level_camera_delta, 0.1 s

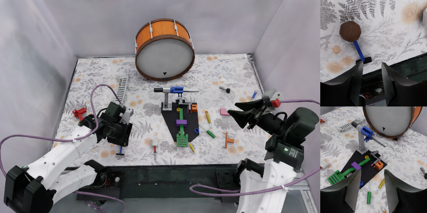R 262 573 330, -68 8 73, 73 -1 68, 39. L -182 772 274, 20 95 25, 94 -12 -32, 32. Camera 853, -2 86 51, 100 2 0

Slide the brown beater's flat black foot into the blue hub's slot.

R501500500500500500499 L487509501505485509499
